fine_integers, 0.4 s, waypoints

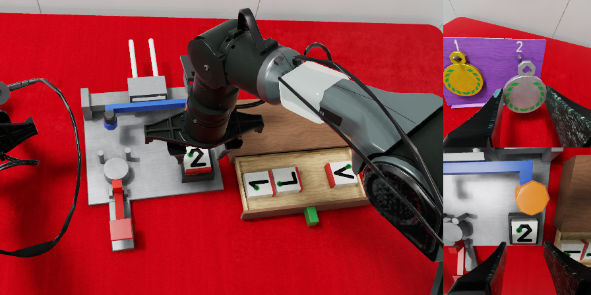R 327 -80 71, 0 1 -100, 7 -100 -1, 52. L 395 247 70, 84 27 -48, 32 -95 2, 55. Camera 4 4 690, 46 -17 -87, -11 -99 13
32745,-8000,7085,-31264,-1128,7,5217,39528,24694,6998,-25412,-4413,-15191,5525

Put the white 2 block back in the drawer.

33517,-7799,6478,-31430,-1078,-184,5346,40723,25446,6676,-24741,-4482,-15409,4146
